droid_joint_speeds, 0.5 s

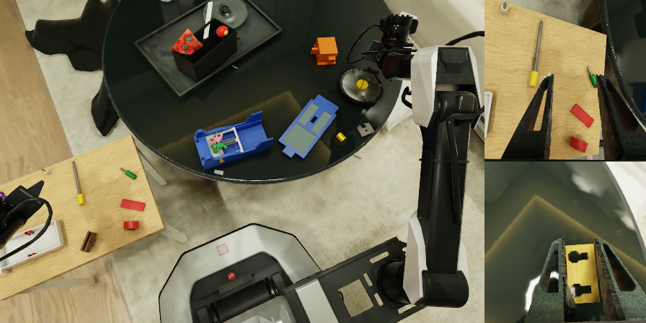R joints -26 156 -104 -11 -18 16, 535 -649 45, 50 -58 -64, -76 -65 1, 22. L joints -1 115 -53 -19 -15 -23, 451 289 172, 69 -26 -67, 11 -89 45, 35. Camera 157 -33 742, 31 -13 -94, -39 -92 0

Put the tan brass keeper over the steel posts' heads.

[0.27, -0.13, 0.18, -0.29, 0.57, -0.51, 0.91, -0.22, 0.38, -0.33, -0.63, -0.70, -1.24, 0.64]
